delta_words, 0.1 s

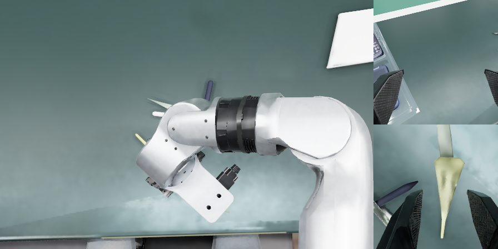R 9 664 18, 10 99 -9, -67 0 -74, 43. L -285 527 12, 29 59 76, 94 -1 -35, 82. Camera 707, 3 99 14, 100 -3 0

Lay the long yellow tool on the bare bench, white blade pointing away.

R right 4 down 2 near 10 tipnear 2 tipright 2 close 1
